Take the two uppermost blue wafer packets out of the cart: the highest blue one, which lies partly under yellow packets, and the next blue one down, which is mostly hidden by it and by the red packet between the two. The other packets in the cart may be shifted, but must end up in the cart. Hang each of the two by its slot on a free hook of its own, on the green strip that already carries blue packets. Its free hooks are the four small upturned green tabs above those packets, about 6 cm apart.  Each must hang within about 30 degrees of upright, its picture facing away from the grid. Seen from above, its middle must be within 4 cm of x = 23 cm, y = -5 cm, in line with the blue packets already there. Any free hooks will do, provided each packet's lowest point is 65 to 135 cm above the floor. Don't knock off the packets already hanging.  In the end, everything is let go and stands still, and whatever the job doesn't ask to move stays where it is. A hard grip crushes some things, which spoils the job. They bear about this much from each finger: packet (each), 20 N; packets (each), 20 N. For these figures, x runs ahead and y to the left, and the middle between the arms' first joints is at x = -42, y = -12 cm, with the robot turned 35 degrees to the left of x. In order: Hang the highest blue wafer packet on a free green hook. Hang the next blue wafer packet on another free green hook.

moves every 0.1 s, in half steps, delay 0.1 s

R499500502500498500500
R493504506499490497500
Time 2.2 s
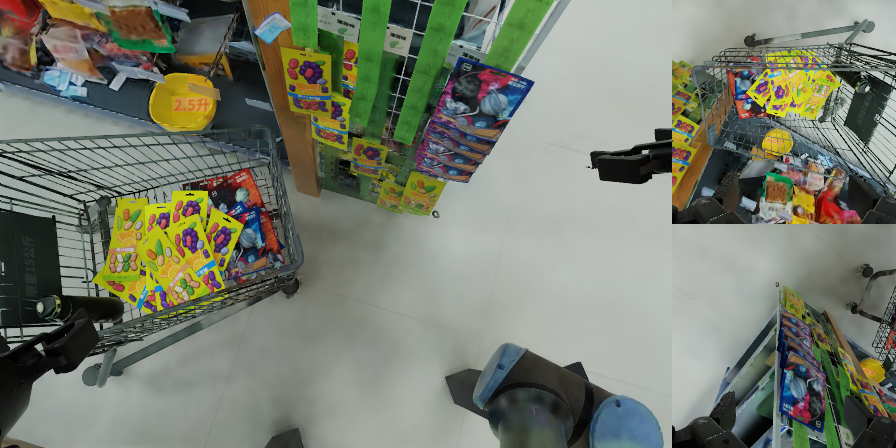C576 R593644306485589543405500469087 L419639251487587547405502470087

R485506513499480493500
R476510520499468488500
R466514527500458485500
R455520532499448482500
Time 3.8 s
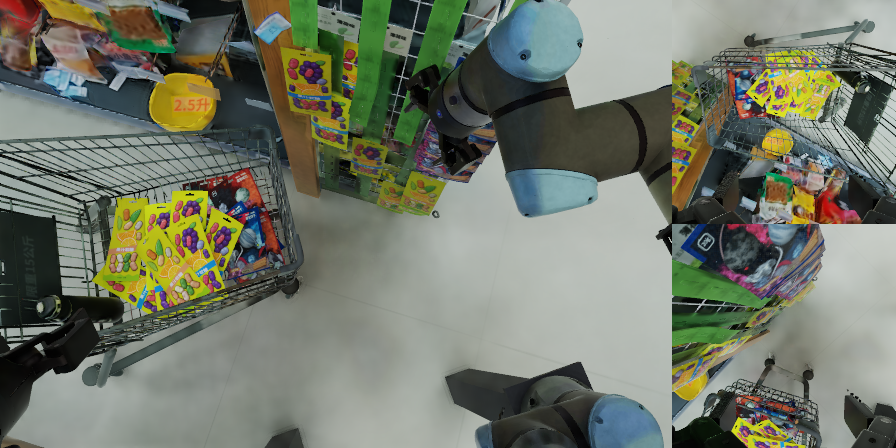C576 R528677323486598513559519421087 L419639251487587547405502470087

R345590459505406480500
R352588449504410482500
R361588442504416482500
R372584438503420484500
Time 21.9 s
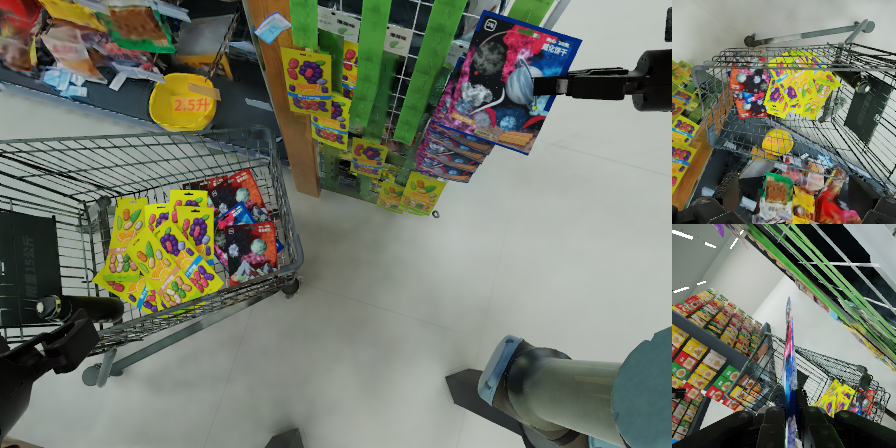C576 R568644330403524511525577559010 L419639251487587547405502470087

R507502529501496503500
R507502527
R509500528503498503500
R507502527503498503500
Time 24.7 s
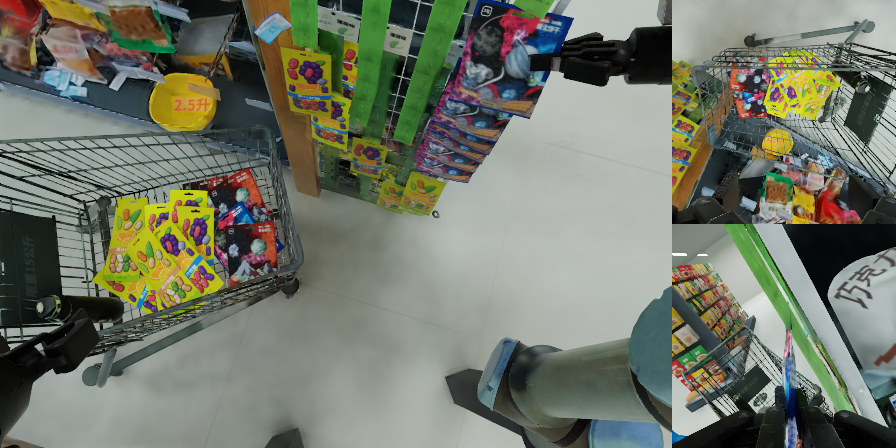C576 R573655346405528516529551581010 L419639251487587547405502470087

R501504503511500496500
R501504503507500499500
R500502500
R499502497
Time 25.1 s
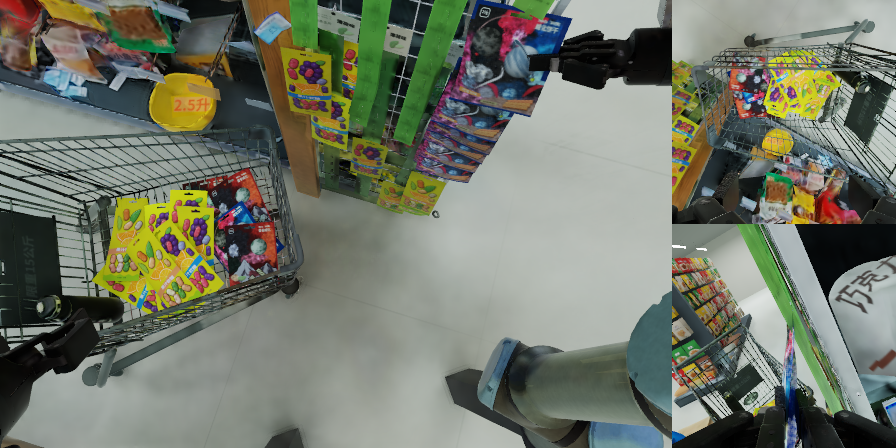C576 R573656346406529517530546584010 L419639251487587547405502470087

R498502495
R498500495
R498500495
R498500495
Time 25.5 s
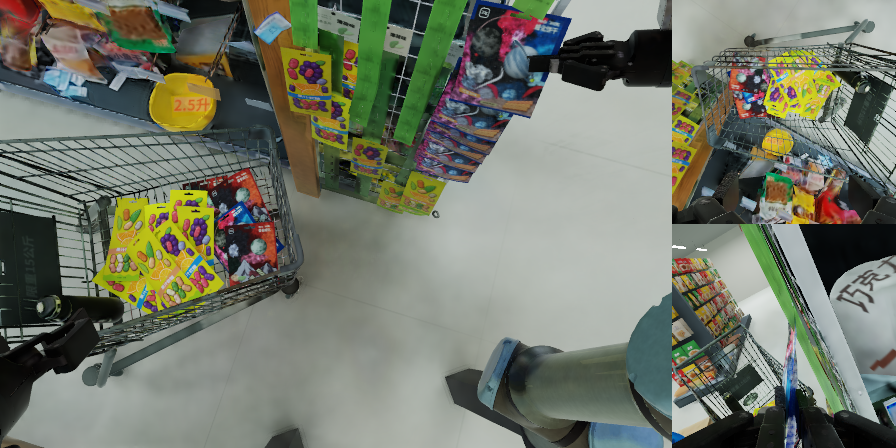C576 R573656346406529517530546584010 L419639251487587547405502470087

R499500493
R499502493
R499502493
R498502495
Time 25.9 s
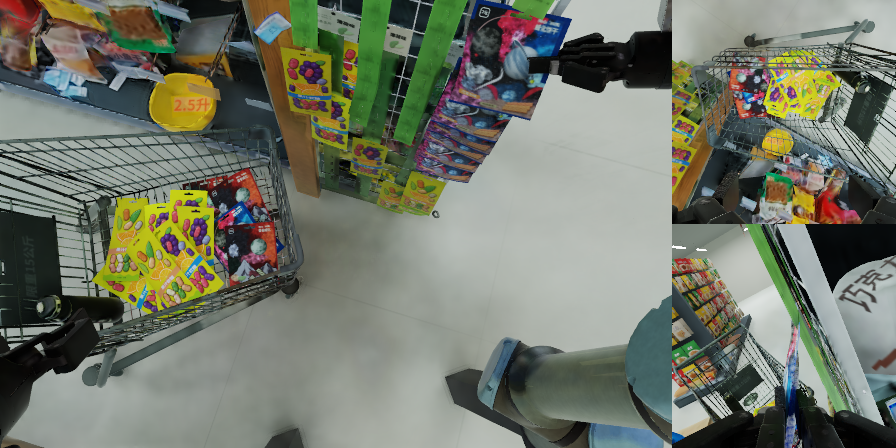C576 R573656345406529517530546584010 L419639251487587547405502470087

R498502495
R497502497
hold
hold
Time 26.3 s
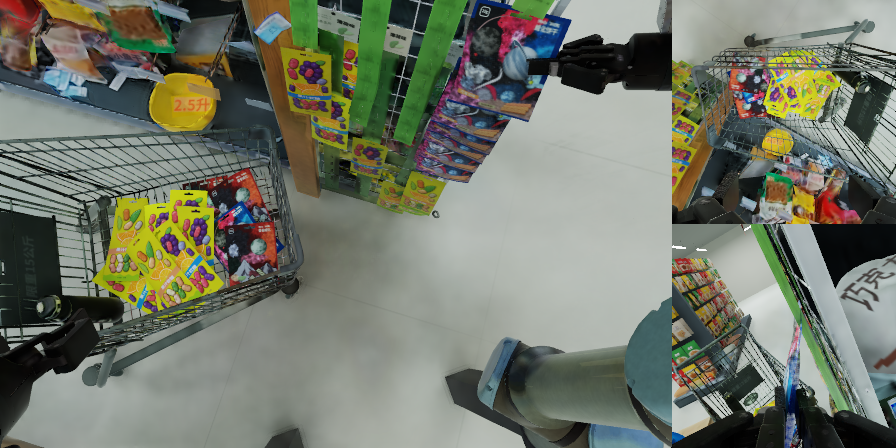C576 R573656345406529517530546584010 L419639251487587547405502470087

hold
R501500498498500499526
R501500498498500499526
R500500500500500500524
R499500502502500501511
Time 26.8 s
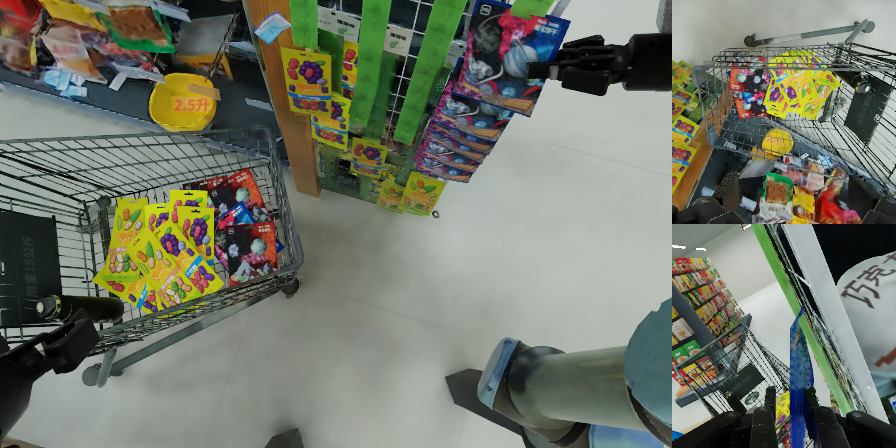C576 R573656344406529517530547583036 L419639251487587547405502470087

hold
hold
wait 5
R510496498
R520494496
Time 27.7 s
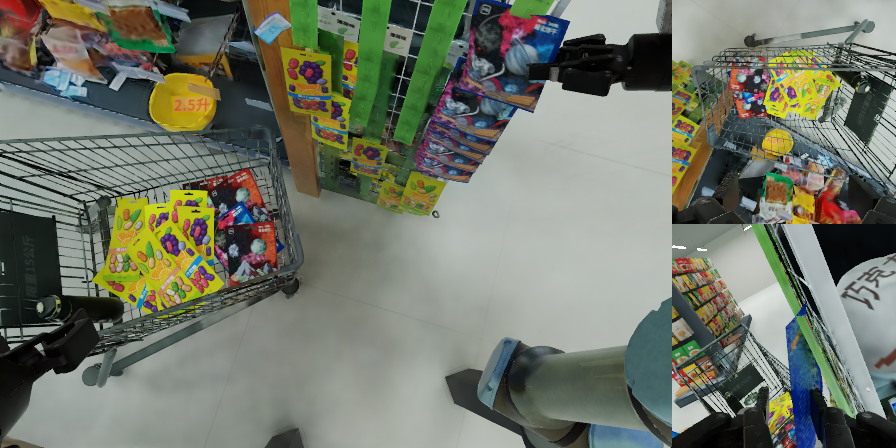C576 R573656344406529517529547583036 L419639251487587547405502470087

R528490495
R528490495
R528490495
R528492495
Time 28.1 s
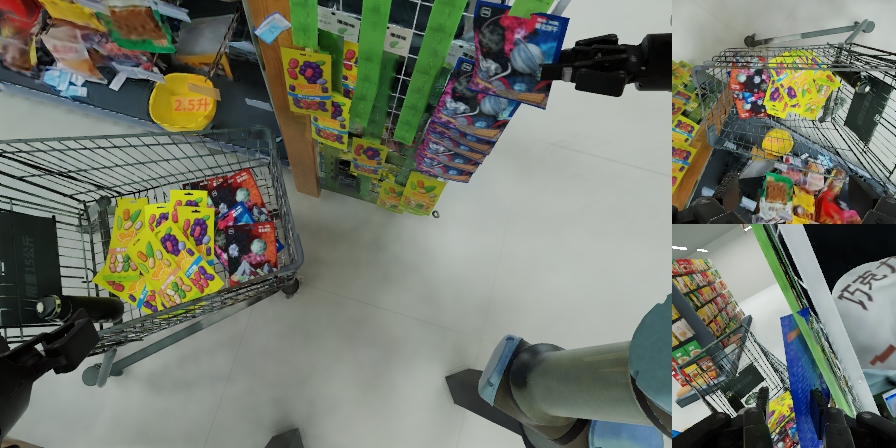C576 R578654343406529517529547583036 L419639251487587547405502470087

R528492497
R528490497
R526490496
R525488494
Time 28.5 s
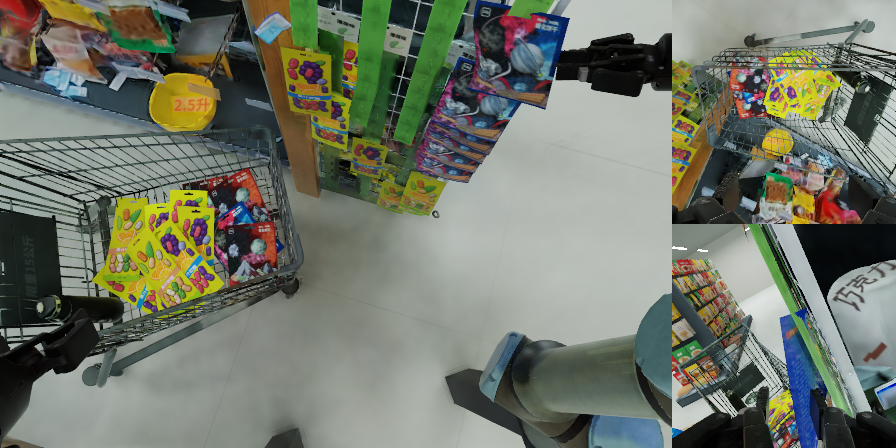C576 R583653342406529517529547583036 L419639251487587547405502470087

R515484487
R508478482
R501474478
R501474478
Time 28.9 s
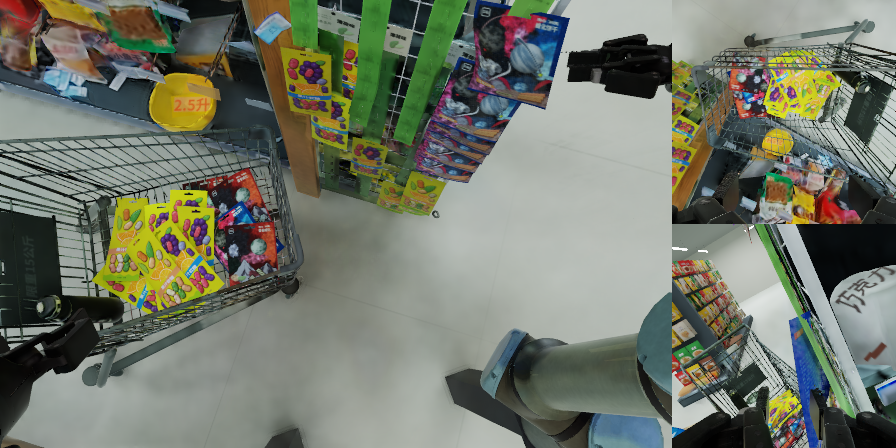C576 R584650340406529517529547583036 L419639251487587547405502470087

R499474478
R497474477
R497474477
R497474477
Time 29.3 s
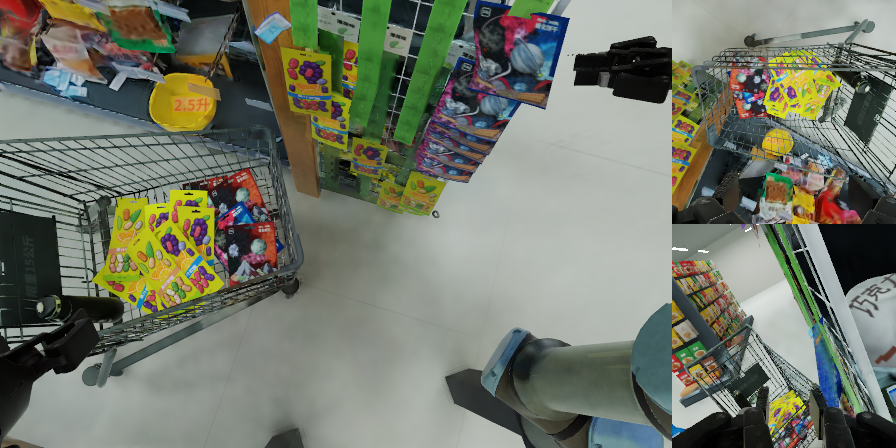C576 R584645336406529517529547583036 L419639251487587547405502470087

R498476479
R497476481
R496476480
R496474479
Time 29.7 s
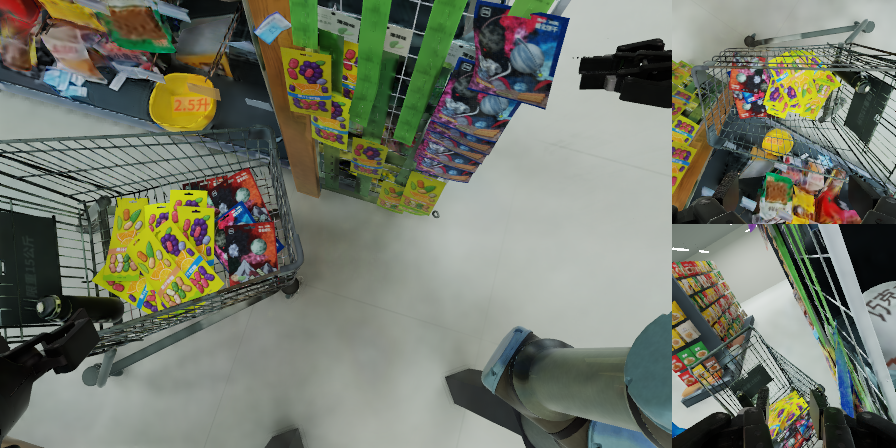C576 R583642332406529517529547583036 L419639251487587547405502470087

R497474477
R498476479
R499486488
R500494496
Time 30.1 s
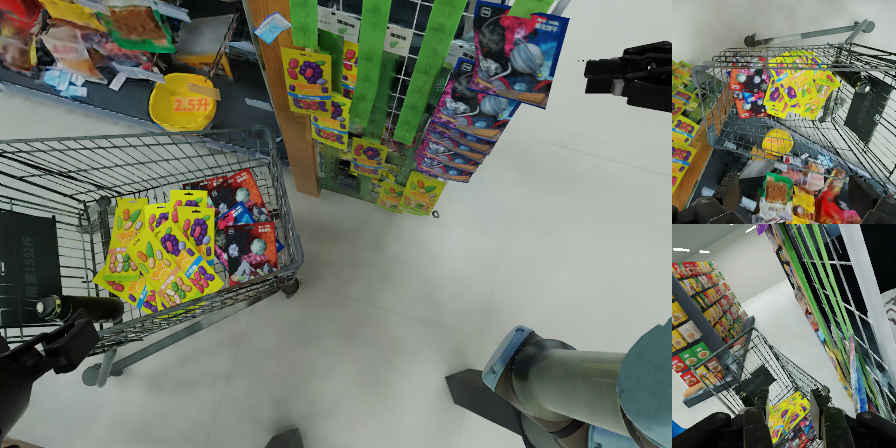C576 R582638328406529517529547583036 L419639251487587547405502470087

hold
hold
R492500499499498497500
R473504497496492494500
R442512492494484489500
